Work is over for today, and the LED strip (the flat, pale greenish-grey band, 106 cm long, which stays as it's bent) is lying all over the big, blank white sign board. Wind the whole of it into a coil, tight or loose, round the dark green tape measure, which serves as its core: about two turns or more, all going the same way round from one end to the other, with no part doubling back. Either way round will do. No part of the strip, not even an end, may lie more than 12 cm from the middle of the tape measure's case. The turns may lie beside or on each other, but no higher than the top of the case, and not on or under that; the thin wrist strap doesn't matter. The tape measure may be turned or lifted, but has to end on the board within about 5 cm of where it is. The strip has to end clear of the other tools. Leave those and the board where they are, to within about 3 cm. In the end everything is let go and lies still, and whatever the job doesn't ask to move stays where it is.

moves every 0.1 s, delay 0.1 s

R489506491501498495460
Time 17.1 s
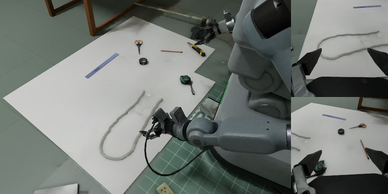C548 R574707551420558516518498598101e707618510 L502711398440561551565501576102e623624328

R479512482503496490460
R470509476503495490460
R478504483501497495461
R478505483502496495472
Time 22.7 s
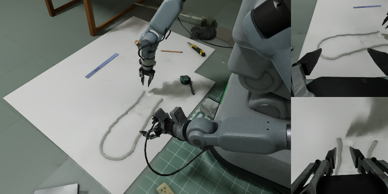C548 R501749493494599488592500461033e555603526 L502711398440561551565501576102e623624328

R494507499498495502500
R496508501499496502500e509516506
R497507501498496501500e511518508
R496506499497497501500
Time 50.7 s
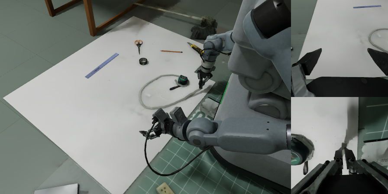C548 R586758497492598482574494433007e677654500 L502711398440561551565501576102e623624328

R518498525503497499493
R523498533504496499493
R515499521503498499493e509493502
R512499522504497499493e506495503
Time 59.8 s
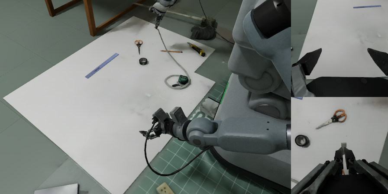C548 R519722604482597518534488593006e600593569 L502711398440561551565501576102e623624328

R486506478500493499494
R491509477500493497494
R492513473500492496494e477498489
R489516464499490496494e472499486
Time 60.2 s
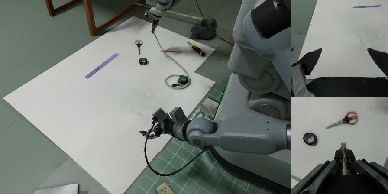C548 R513725594483597517523487596006e593593566 L502711398440561551565501576102e623624328

R494510477500492497494
R497511480500493496494
R497514473499492495494
R495518463498490495494
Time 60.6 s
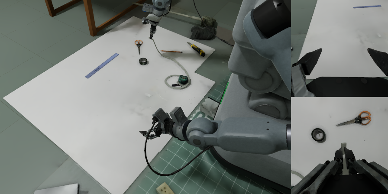C548 R510729584486598515512487598006e585593561 L502711398440561551565501576102e623624328

R499514475499493496494e479499486
R502514478499493496494e478497485
R501514476499490495494
R501517468499490494494
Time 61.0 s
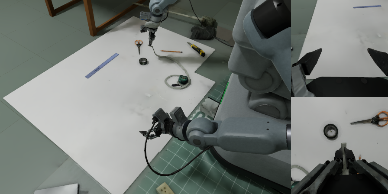C548 R509735572490599510499489599006e578594556 L502711398440561551565501576102e623624328

R501513477499494496494
R503514475498493497494
R504515474498491496494e482503482
R504519464498489495494e478505477
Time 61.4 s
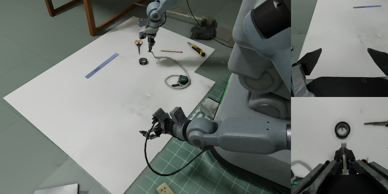C548 R509740562494600507488492599006e572596551 L502711398440561551565501576102e623624328

R503512476499492496494
R504511479499492497494
R506513474499490497494
R506516462497488497494
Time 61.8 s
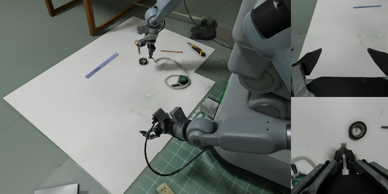C548 R510745552498600505475494597006e567598545 L502711398440561551565501576102e623624328

R505512472497492497494
R506510474498492498494
R506509470499489499494
R507511460498487499494
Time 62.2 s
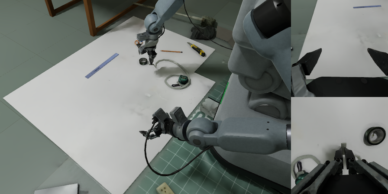C548 R511749541500600502462498592006e564600540 L502711398440561551565501576102e623624328

R505508472498492500494
R506507474497491500494
R507507469497487501494
R507507464497487501494
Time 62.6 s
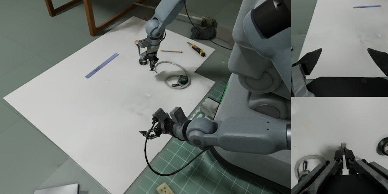C548 R512752530499600499449500586006e562600538 L502711398440561551565501576102e623624328

R507507463496487502494
R506507464495485503494
R506506472496488502494e504507503
R507506470495487503494e507509507
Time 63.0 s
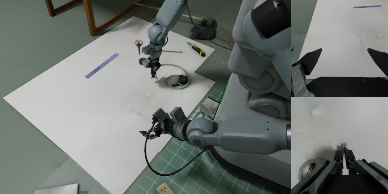C548 R514754517496600493433502574006e560600535 L502711398440561551565501576102e623624328

R507506464493485504494
R511506459493483505494
R511506462494482506494e506510504
R516507468495482505494e510512508
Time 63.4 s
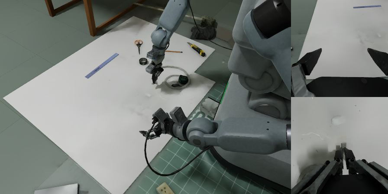C548 R515756505491598484417501556006e562603536 L502711398440561551565501576102e623624328

R516506467494483505494
R517504468496482506494
R520504473498481506494
R526504477500481505494e507505506
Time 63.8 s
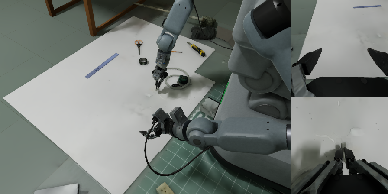C548 R521758494487596476406495533006e564605538 L502711398440561551565501576102e623624328

R527502480501481505494e509506509
R531502481501483504494
R533501482501482504494
R537501487502480504494e505500506
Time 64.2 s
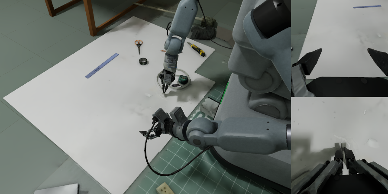C548 R530759488486596475401487506006e566606540 L502711398440561551565501576102e623624328

R538501491503481504494e509502509
R536501493502484504494
R533500493501486503494
R527501498502488502494
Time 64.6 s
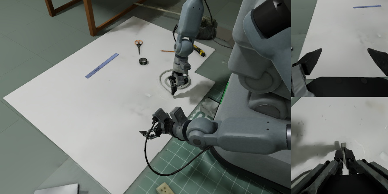C548 R543759486486596475404481480006e567606542 L502711398440561551565501576102e623624328

R514500499501493501494e508504508
R511500498501495501494e511505510
R511500498500495501494
R514500495500494501494
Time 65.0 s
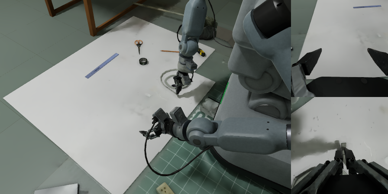C548 R550759487487596476408479468006e570606545 L502711398440561551565501576102e623624328

R512500498501495501494
R510500498501496500494e506503505
R508499498500496501494e508503506
R508500498500497501494
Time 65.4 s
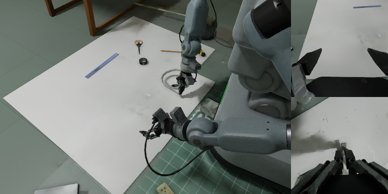C548 R553759487487596476410479462006e570606545 L502711398440561551565501576102e623624328

R509500497500496501494
R507500497
R503500497
R500500498
